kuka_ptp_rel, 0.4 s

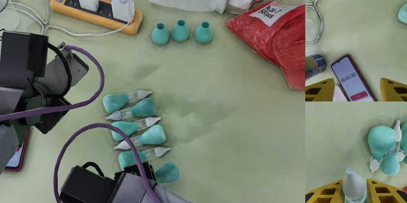R joints 63 99 65 -51 26 -40, 206 20 66, 42 -12 -90, 89 23 39, 20. L joints -9 86 67 -44 -7 38, 358 195 142, 47 6 -88, -61 -70 -37, 48. Camera 58 10 801, 39 -2 -92, -4 -100 0

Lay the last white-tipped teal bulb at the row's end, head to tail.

R: PTP_REL {A1 -0.97, A2 4.45, A3 2.42, A4 -0.16, A5 -0.17, A6 -0.20}
R: GRIP(15.3)
L: PTP_REL {A1 0.12, A2 -0.31, A3 -0.43, A4 0.34, A5 0.32, A6 -0.01}
L: GRIP(48.1)
